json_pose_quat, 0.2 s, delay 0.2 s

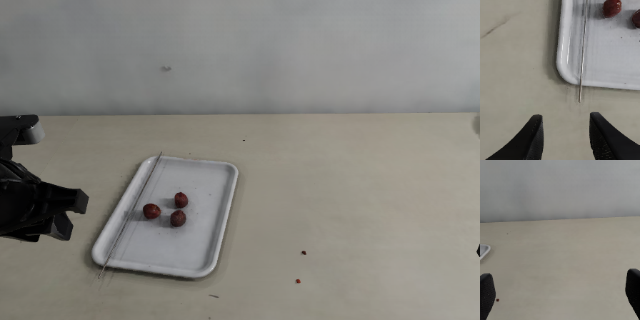R 181 -286 204, 98 10 -19, 9 -99 -7, 100. L 285 216 124, 32 -12 -94, -4 -99 11, 36. Camera 1 -18 459, 77 -1 -63, -2 -100 -1
{"right": {"position": [0.181, -0.286, 0.204], "rotation": [0.055, -0.773, -0.015, -0.632], "gripper": 0.100}, "left": {"position": [0.285, 0.216, 0.124], "rotation": [0.057, 0.985, -0.012, 0.162], "gripper": 0.036}}

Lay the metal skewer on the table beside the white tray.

{"left": {"position": [0.291, 0.187, 0.049], "rotation": [-0.003, 0.997, -0.077, -0.001], "gripper": 0.024}}
